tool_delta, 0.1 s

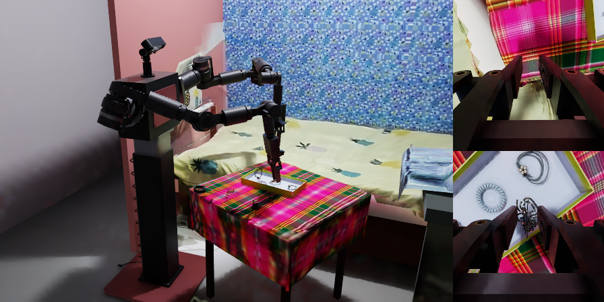R 238 780 1766, 18 98 6, 30 1 -95, 28. L 268 715 2070, 1 100 -1, -82 0 -58, 24. Camera 847, 0 34 94, 100 0 0

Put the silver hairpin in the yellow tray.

R506495502500502499495 L500500500500500500501
